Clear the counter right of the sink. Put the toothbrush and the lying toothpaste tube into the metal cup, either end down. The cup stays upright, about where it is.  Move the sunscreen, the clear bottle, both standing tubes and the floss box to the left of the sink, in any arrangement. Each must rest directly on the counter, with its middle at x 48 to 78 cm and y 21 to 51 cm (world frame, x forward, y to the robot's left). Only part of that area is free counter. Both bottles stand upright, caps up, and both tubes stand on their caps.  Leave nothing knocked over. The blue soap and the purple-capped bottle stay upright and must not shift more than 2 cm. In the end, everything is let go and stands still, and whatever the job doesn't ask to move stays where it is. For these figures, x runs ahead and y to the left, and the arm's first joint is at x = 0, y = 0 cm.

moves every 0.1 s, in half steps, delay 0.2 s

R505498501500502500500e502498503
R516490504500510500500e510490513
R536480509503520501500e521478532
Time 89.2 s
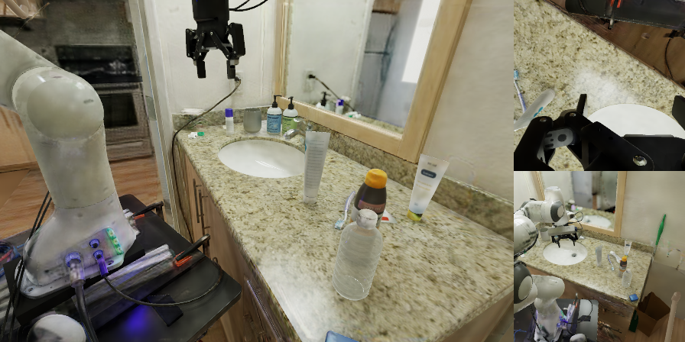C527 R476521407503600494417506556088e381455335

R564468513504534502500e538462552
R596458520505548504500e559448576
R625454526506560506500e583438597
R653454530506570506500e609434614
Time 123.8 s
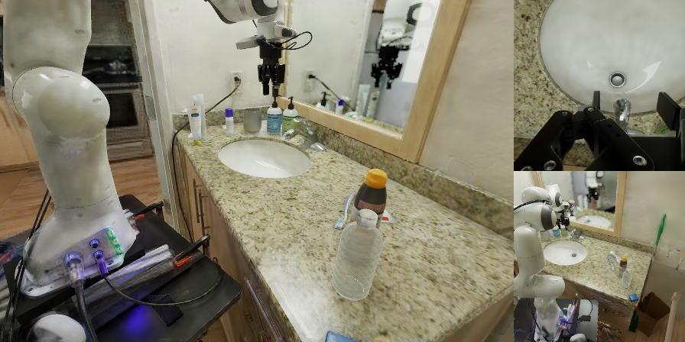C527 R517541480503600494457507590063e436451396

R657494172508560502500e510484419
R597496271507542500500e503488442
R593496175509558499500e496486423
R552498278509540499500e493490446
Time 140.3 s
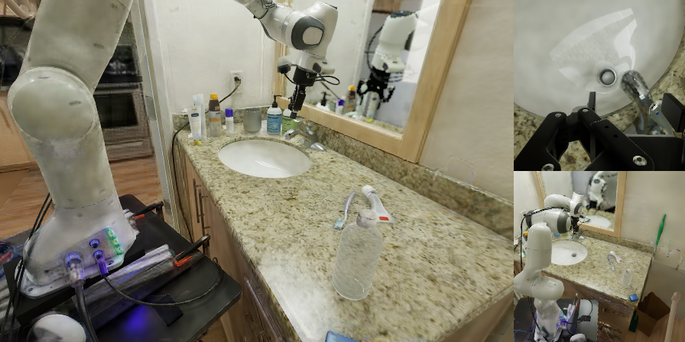C527 R536560486479596519516485597071e458465402

R638546253508612521500e533494411
R626548230509622523500e527494405
R587536297506596518500e515494431
R578538268507598519500e513494420
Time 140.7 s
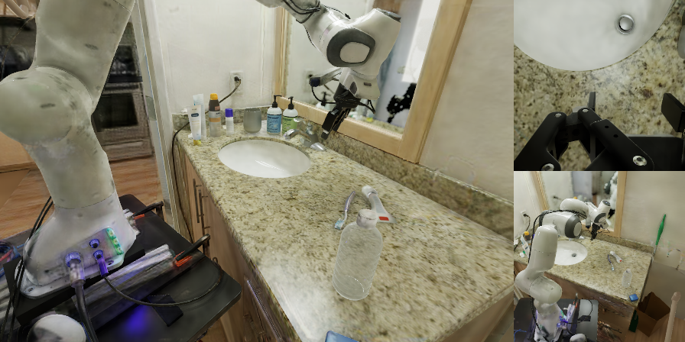C527 R561567450483593534569487572071e465466388

R563536265509600520500e507494421
R553536260509602520500e503494422
R537534280507588517500e499494431
R518524343504564511500e495494452
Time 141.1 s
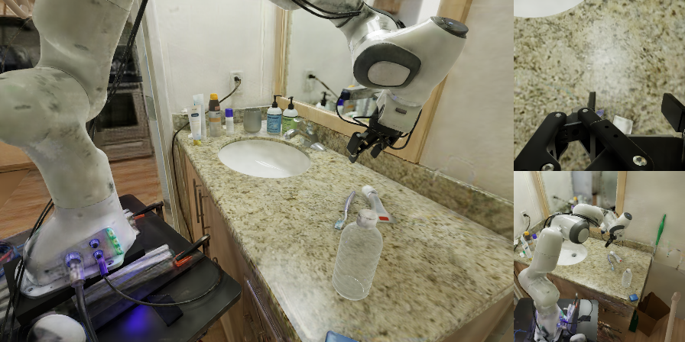C527 R575572413492589545596494528071e469467376

R507514421501538506500e492492479
R499508479498520501500
R499504505497510499500
R497504506496508498500
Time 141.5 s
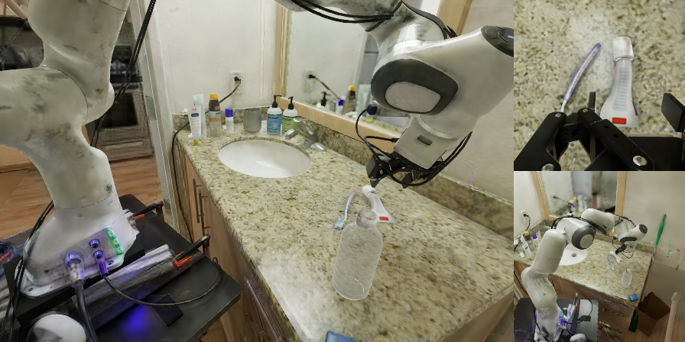C527 R579575388501587549600501498071e470467367

R496504500496506498500
R496504493496506498500
R493502492
R493496492
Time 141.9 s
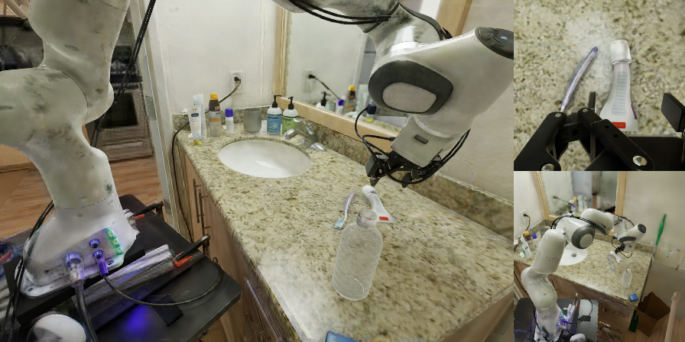C527 R579576390502587549600501496071e470467367

R492492495
R495492499
R496494500
hold
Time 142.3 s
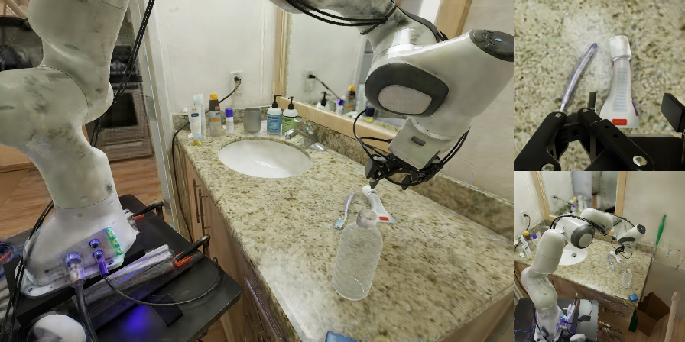C527 R579576389503588548600500494071e469466368

hold
hold
hold
hold
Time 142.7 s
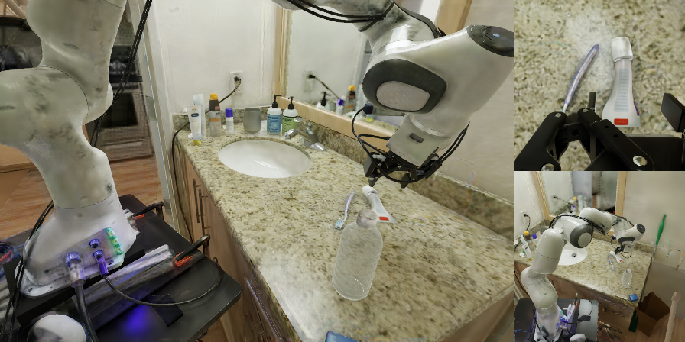C527 R578576389503588548600500494071e469466368

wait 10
R507526517
R510548533
R512556540
R511564538
R511558526
R512548516
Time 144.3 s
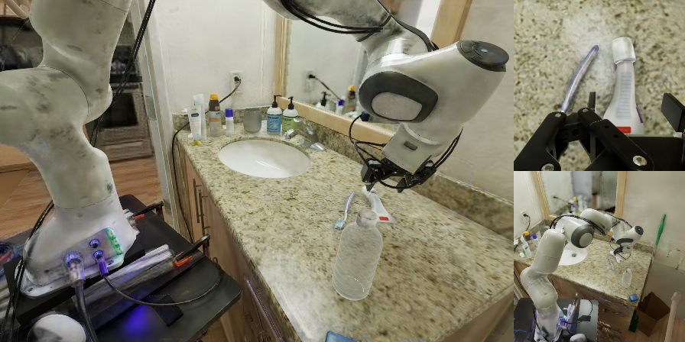C527 R578580391503588547600500493071e470467369

R512538509
R512530509
R512522509
R511514510
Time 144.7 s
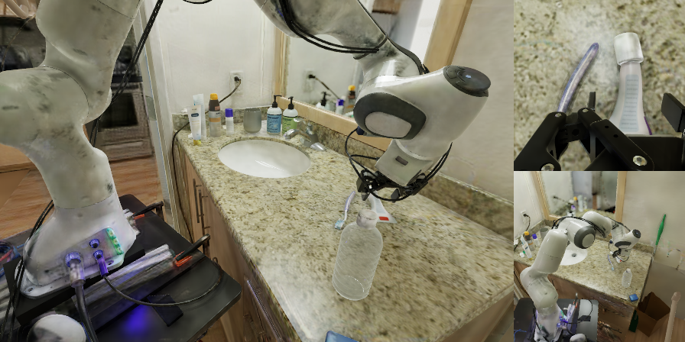C527 R578590394503589546600501492071e473471370

R510512508
R510512508
R509514507
R509518507
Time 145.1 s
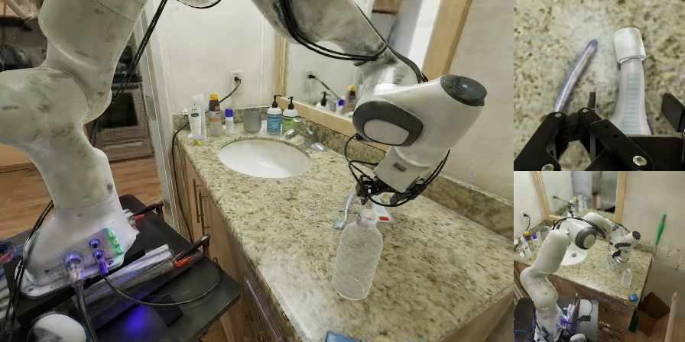C527 R579593394503589546600501492071e475473370

R509512507
R509506507
R510500506
R511498507
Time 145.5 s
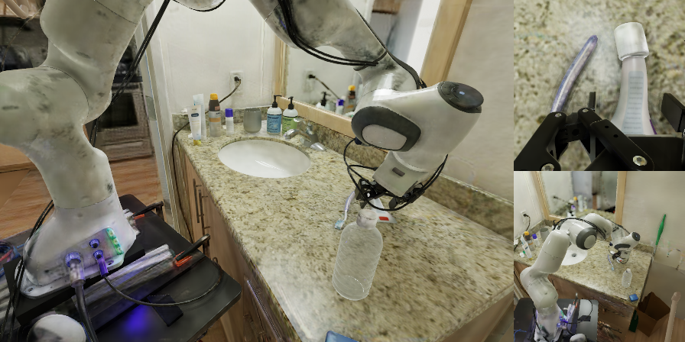C527 R578595394503589546600501492071e476474370

R509496507
R508498505
R504500502
hold
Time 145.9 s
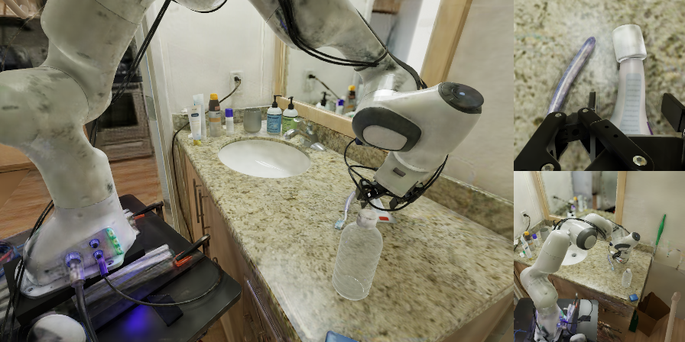C527 R579595395503588547600500493071e476474370

hold
hold
hold
hold
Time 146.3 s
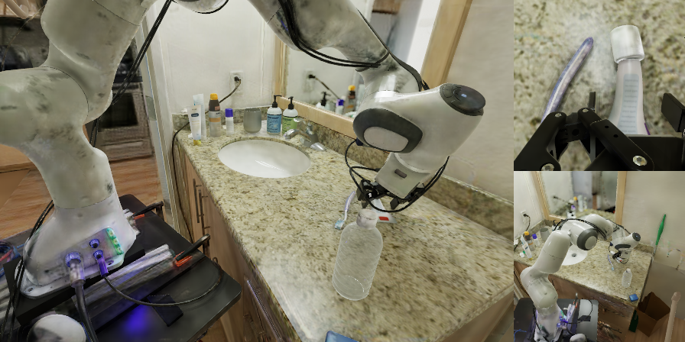C527 R580595395503588547600500494071e476475370

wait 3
R498498501501500502460
R498498501501500502460
R498498501501500502460
R497498499501500502460
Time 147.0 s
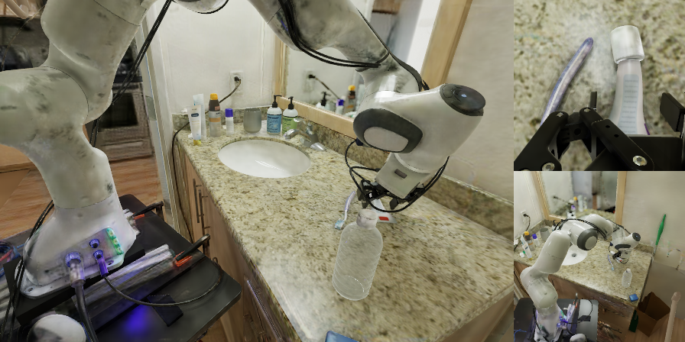C527 R580595395503588548600500494064e476475370

R497500499501500502460
R497502499501500502460
R497502499501500502460
R497502499500500500460
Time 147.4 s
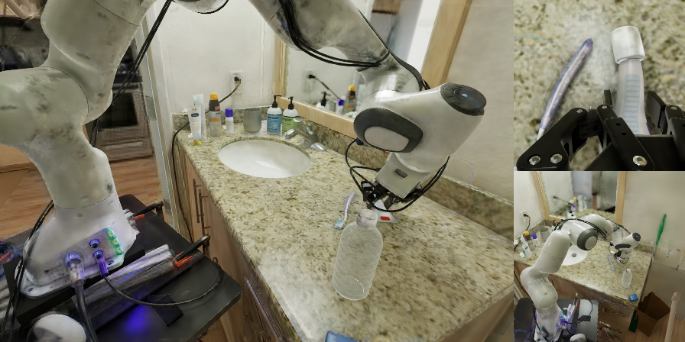C527 R580595395503588548600500494042e476475370

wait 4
R497488499
R497474499
R490430492
R483386482
R465358460
R443346439
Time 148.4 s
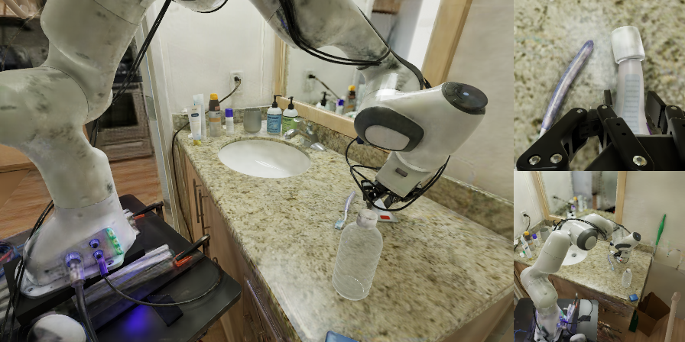C527 R580593395503587549600500494042e475473369

R441388447
R445434463495502503490
R458472483493502504490
R468496493493502504490
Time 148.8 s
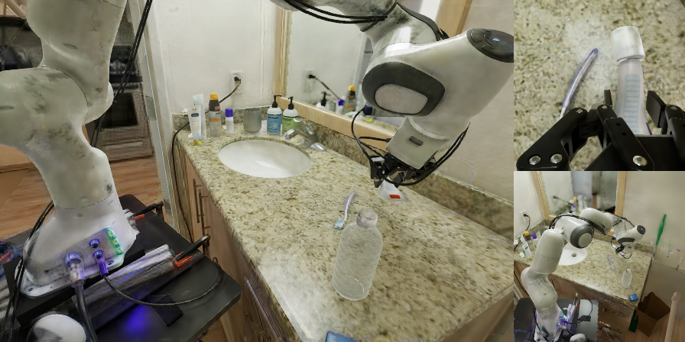C527 R578574389504586550600498494042e468465367

R475500496493500504490
R481496495493500504490
R486492496494502501490
R492488498
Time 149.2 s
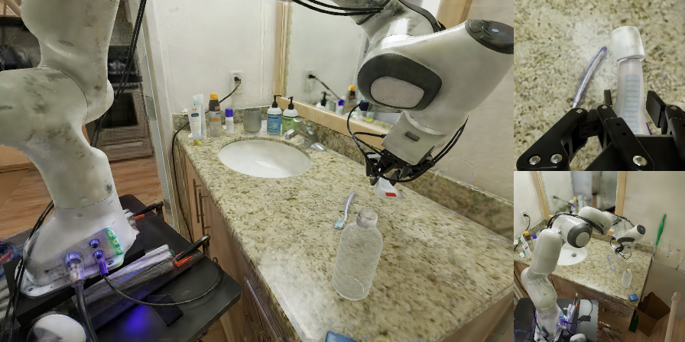C527 R574573388503587550600500495042e465463367

R496490498
R500496496
R502502496
R503506498
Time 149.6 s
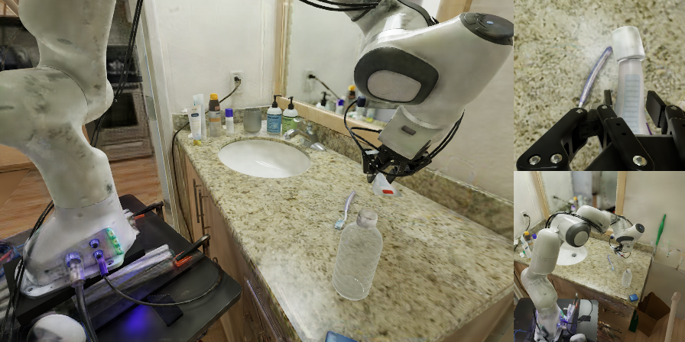C527 R573572388502588548600501494042e464461367

R504506500
R504504500
R505502501
R504502500
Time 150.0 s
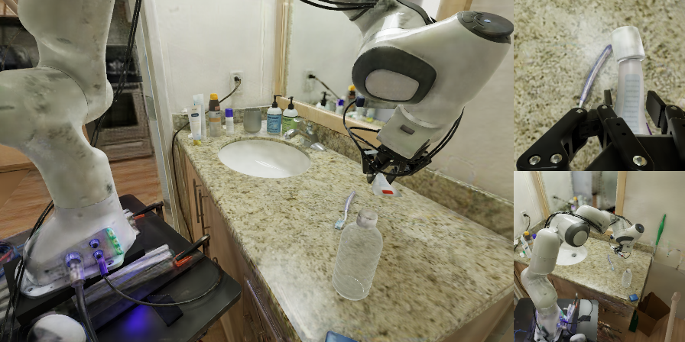C527 R572572388503588548600500493042e463461368

R504502500
R504502500
R504502500
R504502500
R504502500
R504502500
R504502500
R504502500
R505502501
R505500501
R505500501
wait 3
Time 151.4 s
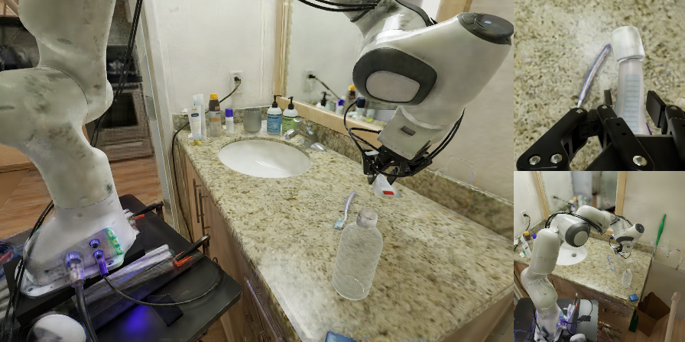C527 R573572387503588547600500493042e464461368

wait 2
R500498512499494498490e499500503
R506494541495480491490e499500514
R512488586489460478490e498498532
R519478642482436466490e494498552
R519468698476414451490e489498572
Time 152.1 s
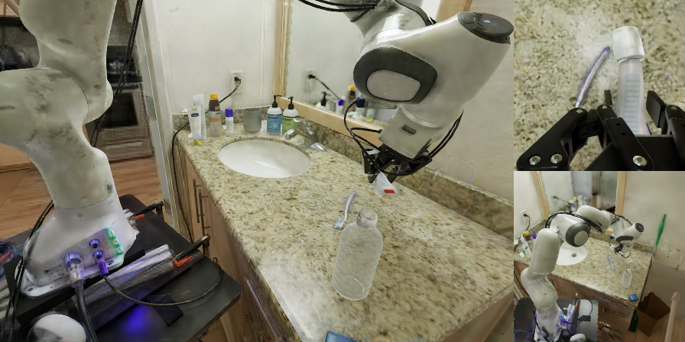C527 R574572390503588547600497498042e464461369

R513454750472396440490e482496587
R498440794470378430490e472496598
R492452714478410448490e476496570
R473440732480402442490e469494569
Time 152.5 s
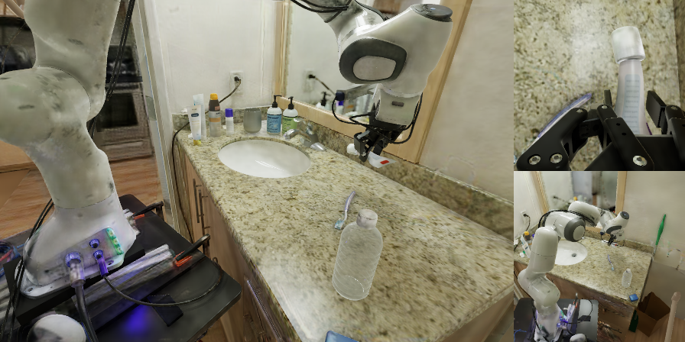C527 R577568414505591540592480534042e463461377

R450424757479386433490e460494570
R459436694485410446490e468494552
R422418746485400439490e455492561
R386402779485386428490e445492565
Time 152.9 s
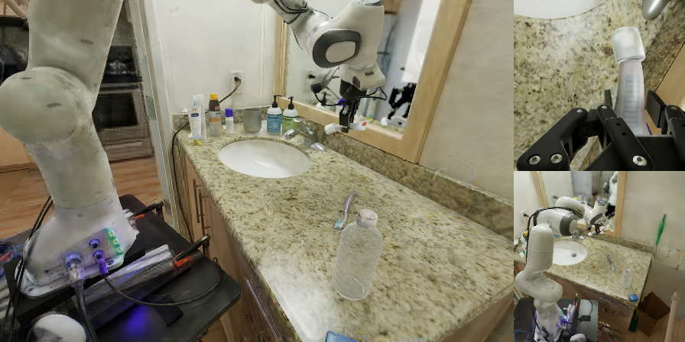C527 R572558461515592535544462581042e458461392

R407420711489410442490e456492547
R366406740491404438490e446492550
R334394742493396430490e440490547
R373414675495420445490e454490532
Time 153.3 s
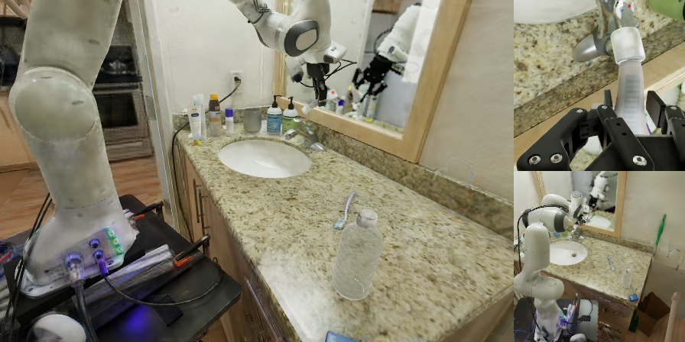C527 R557546501525588540487462592042e452461402

R338406686497418444490e447490532
R327404675498418441490e445490528
R315398670501418439490e445490525
R323410644502430448490e449490521
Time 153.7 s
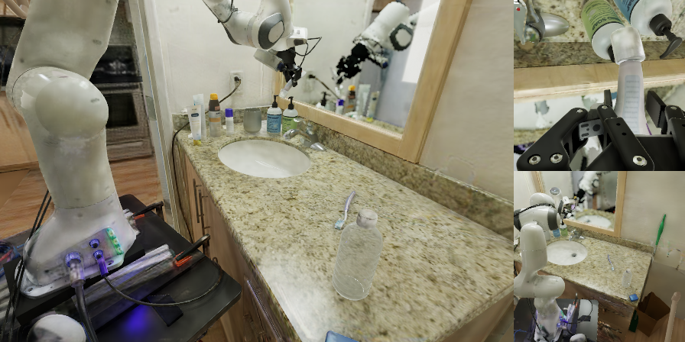C527 R533534534529581551439475575042e444461409

R373432592503450461490e464490510
R437458539500472477490e481492500
R487476505501486486490
R510484489499494491490
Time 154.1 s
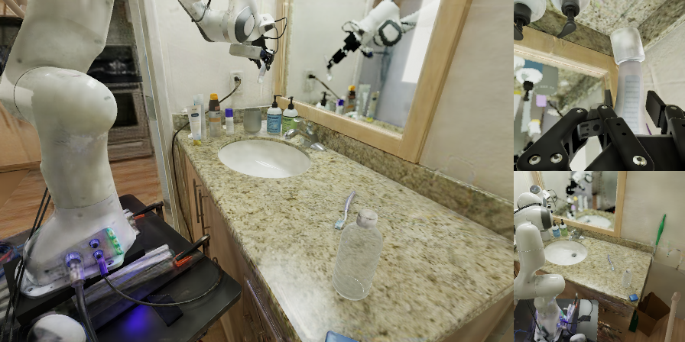C527 R506522557528573562414491550042e437461414

R510488489500496493490
R504488491500496496490
R500488493500496496490
R499490494
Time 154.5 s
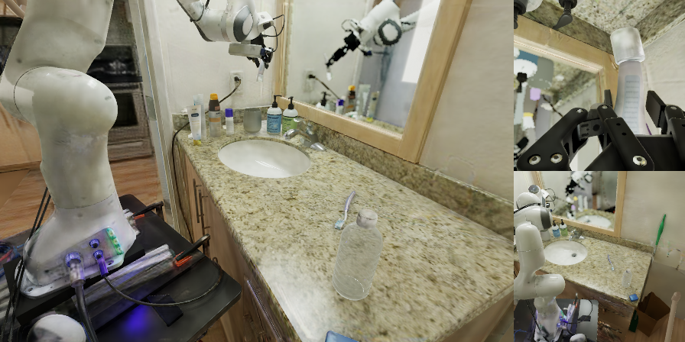C527 R506521558528572563412494547042e437461414

R497492495
R496496493
R497500495
R497504495
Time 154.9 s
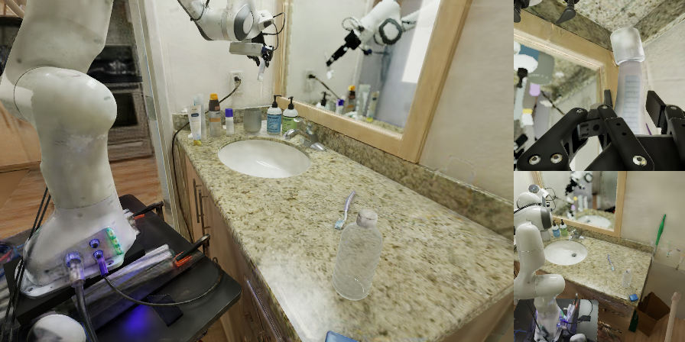C527 R506520557529572564411495546042e437460414

R497504495
R497504495
R498502497
hold
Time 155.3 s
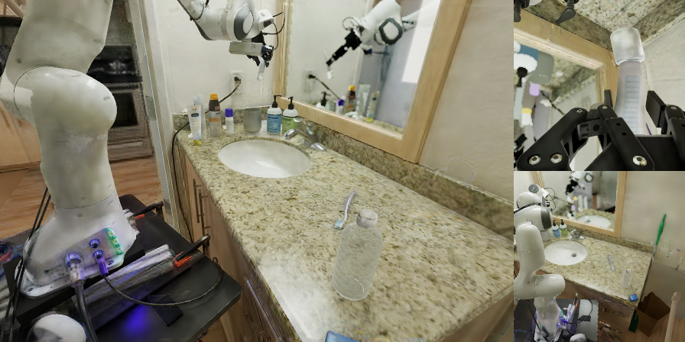C527 R506520557529572564411495545042e437460413

hold
hold
hold
hold
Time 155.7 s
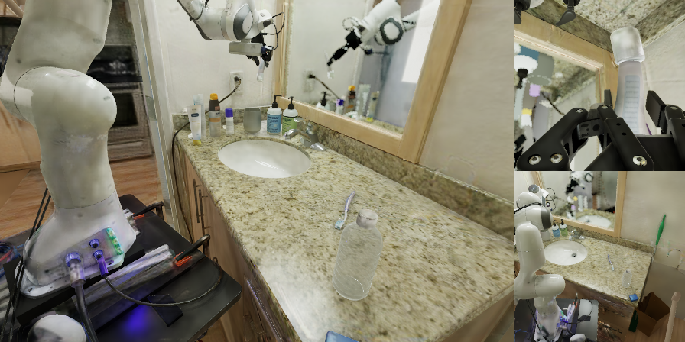C527 R506520557528572563411495545042e437460413

R490526511
R478550522
R470568532
R467584538503504501490
R472594540
R479592536503506501490
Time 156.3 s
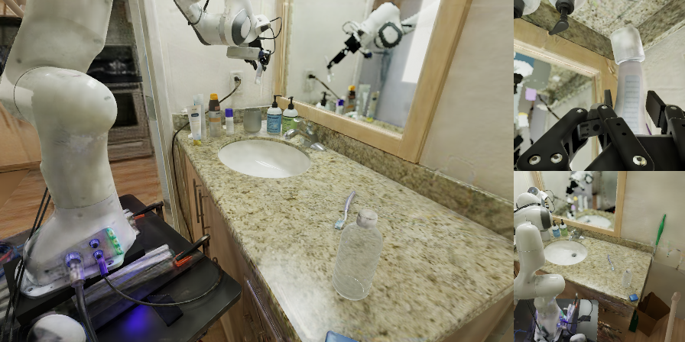C527 R502525558528572563411496544042e436461414

R488596526
R492596518
R495592512
R498584508
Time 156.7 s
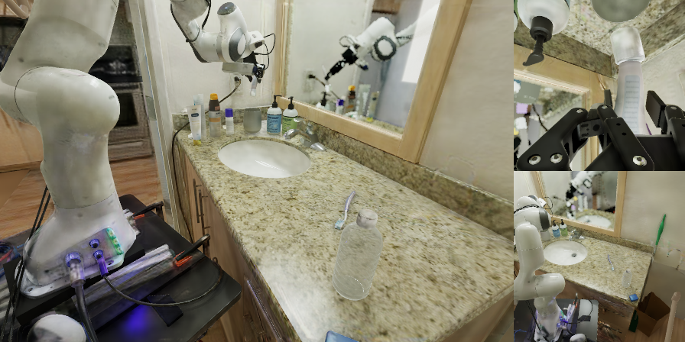C527 R498539561528572563411495545042e436464419

R499576505
R500570504
R501566502
R501566502
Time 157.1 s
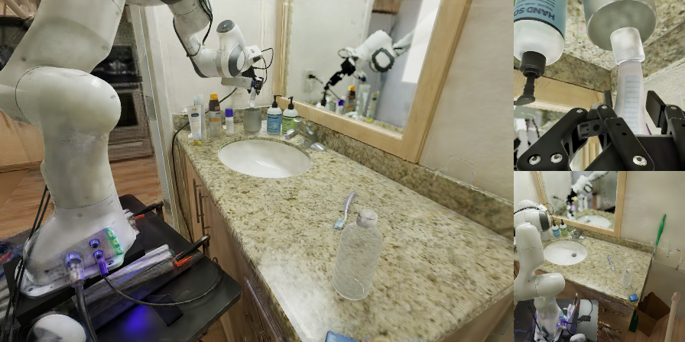C527 R497551561528572563411495545042e437468423

R501566502
R502562503
R501556506
R502542508
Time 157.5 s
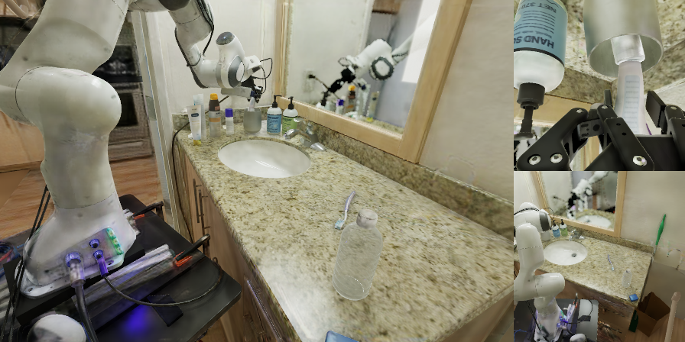C527 R496560559528572563411495545042e438471425

R503530510
R503518510502502499533
R503512510502502499533
R503508510502504499533
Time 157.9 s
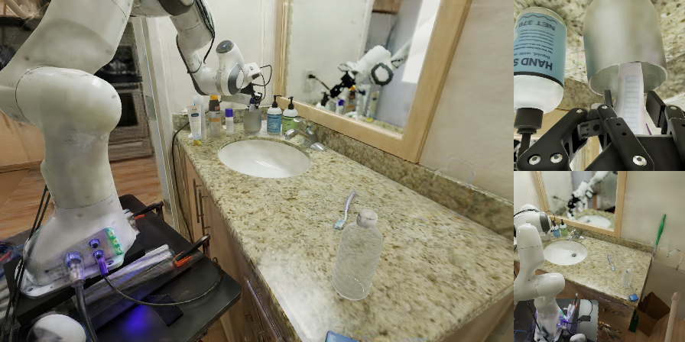C527 R496566558528572563411495545042e438473427

R505508509502504499526
R502488499502502499517
R501466490499500498508
R494432471
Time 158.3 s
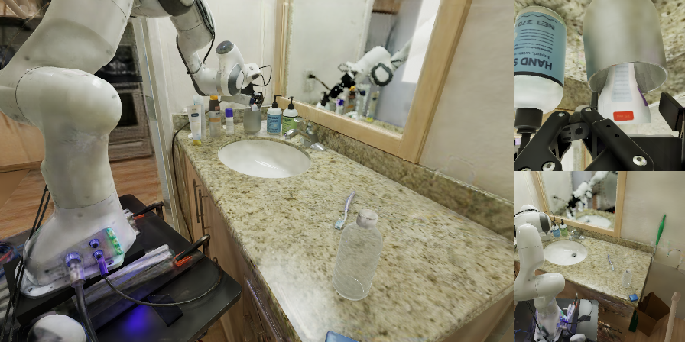C527 R496566559528572564411495545071e438473426

R489400453
R494376450
R500364453495502503500
R512364470493500504500
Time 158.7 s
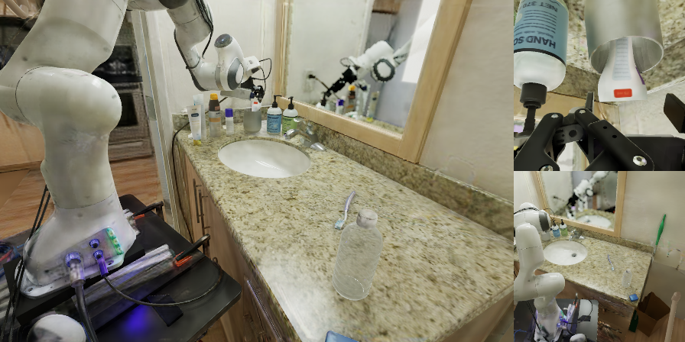C527 R496556558529569566411495545075e437469423

R523370484492500502500
R536378502494498501464
R545382522495498503464
R534420526497498502466
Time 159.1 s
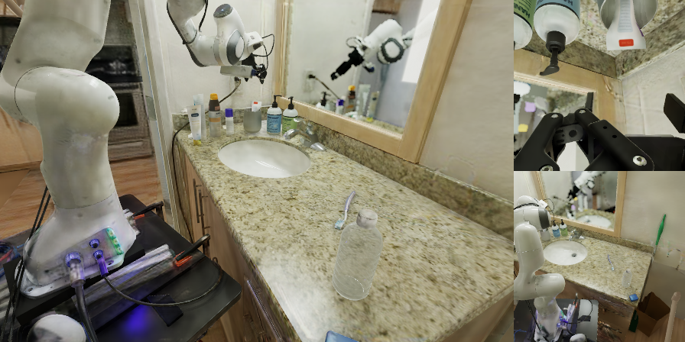C527 R499535554530570565412495546074e435460414

R521458524498498504476
R507490519498498504485
R500506516496496505495
R500508516498498504500
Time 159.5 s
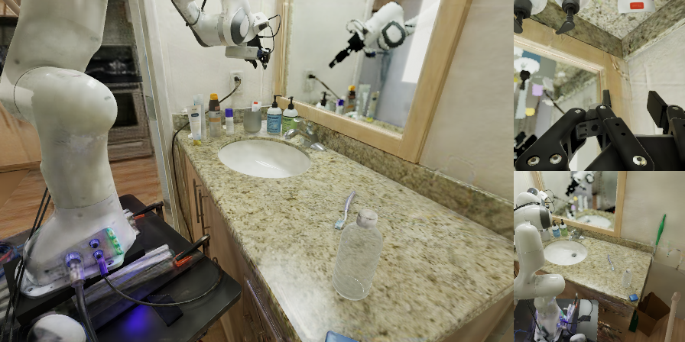C527 R504522555531570564412496547041e435458411

R502506515
R504504514
R503502512
R502502508
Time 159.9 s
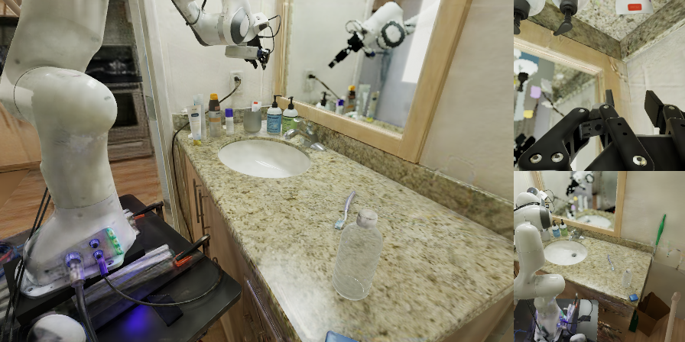C527 R503522555530571564411496546039e435459412

R500500504
hold
hold
hold
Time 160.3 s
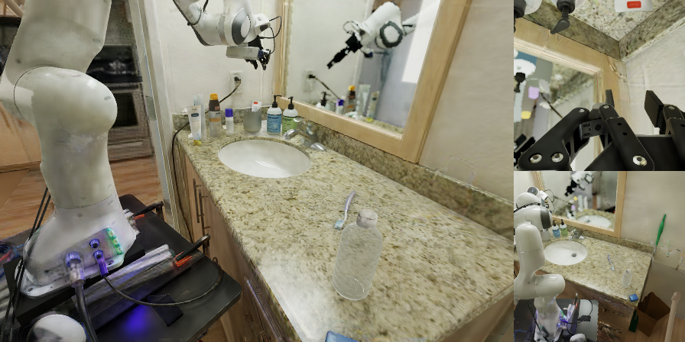C527 R504523557529571564411495546039e436460413

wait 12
R510506489496500500500e502500496
R544526465487502501500e511502496
R591556425474504499500e525506495
R646586378460506498500e538512494
R689612328447508501500e553520492
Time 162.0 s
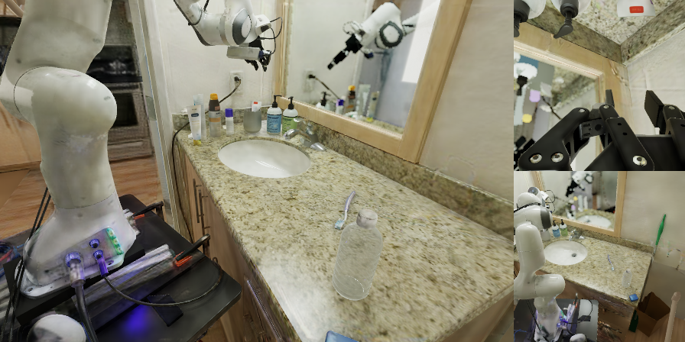C527 R506525555529574561411497546039e437460413

R648586368459506501500e543520498
R656596343455504506500e551526500
R658610304446504511500e560534499
R622586349458502511500e549530504
